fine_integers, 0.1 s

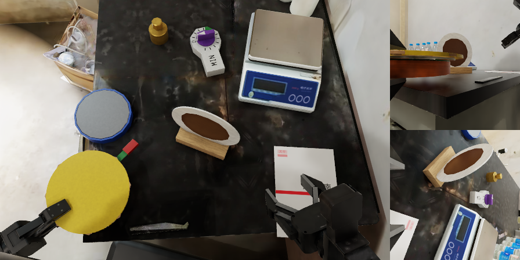R 304 -196 123, 66 48 -58, 59 -81 0, 70. L 163 235 34, 79 -61 0, 0 0 -100, 32. Camera 155 -53 719, 35 9 -93, 25 -97 0
30360,-19555,12270,-24438,-7920,-12498,6954,16292,23537,3409,-8243,16729,-16775,3185

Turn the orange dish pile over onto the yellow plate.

30361,-19553,12273,-24438,-7928,-12506,6980,16384,23656,3554,-8237,16693,-16766,0
